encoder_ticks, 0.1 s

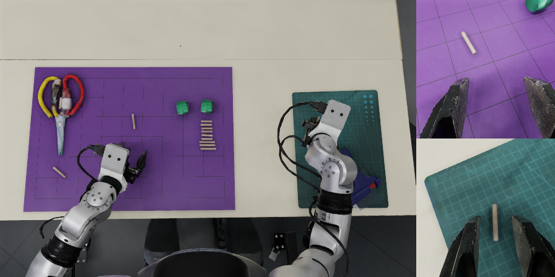R joints -28 -35 -10 5 68 62 -44, 338 -287 27, 59 -25 -77, -39 -92 0, 26. L joints 0 55 -10 -32 -58 39 13, 273 159 38, 74 -29 -60, -34 -94 2, 50. Camera 149 1 864, 18 -2 -98, -1 -100 2
1724,1648,1935,2108,2825,2756,1543,26,2044,2676,1933,1689,1391,2487,2191,50

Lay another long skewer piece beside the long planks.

1724,1648,1935,2108,2825,2756,1543,26,2106,2759,2011,1757,1405,2414,2034,50
